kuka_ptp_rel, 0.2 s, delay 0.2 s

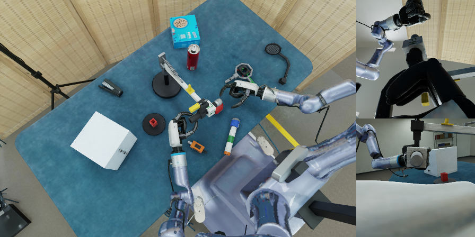R joints 15 -89 20 -96 -81 43 33, 354 -119 112, 9 99 10, 99 -8 -14, 68, tips -29 83 127, -43 137 141, -31 76 72, -48 78 65, -63 79 55. L joints -34 -105 -8 -65 94 69 -68, 379 59 161, -12 -94 33, 99 -9 9, 27, tips 10 94 114, 31 116 139, 28 79 84, 44 75 72, 59 76 62. Camera 242 261 920, 22 -19 -96, -65 -76 0

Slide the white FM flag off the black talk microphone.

R: PTP_REL {A1 2.92, A2 3.63, A3 1.55, A4 -1.05, A5 4.16, A6 -8.83, A7 10.78}
L: GRIP(0.2)
